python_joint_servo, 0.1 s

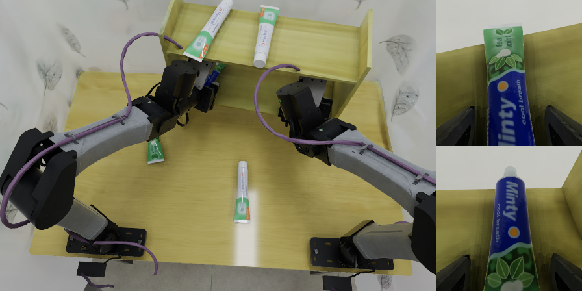R joints 36 81 49 -13 39 29, 356 -184 190, 82 -19 -54, -20 -98 4, 64. L joints -34 90 56 2 -8 -5, 392 71 194, 76 -36 -54, -42 -91 0, 56. Camera -102 2 893, 41 4 -91, 5 -100 -2
right.servo_j([0.626, 1.406, 0.854, -0.224, 0.689, 0.509])
right.gripper.move(0.064)
left.servo_j([-0.599, 1.577, 0.974, 0.026, -0.140, -0.090])
left.gripper.move(0.056)

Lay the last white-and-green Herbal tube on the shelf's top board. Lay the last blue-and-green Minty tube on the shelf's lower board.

right.servo_j([0.654, 1.396, 0.821, -0.190, 0.659, 0.523])
right.gripper.move(0.065)
left.servo_j([-0.620, 1.466, 0.837, 0.044, -0.150, -0.099])
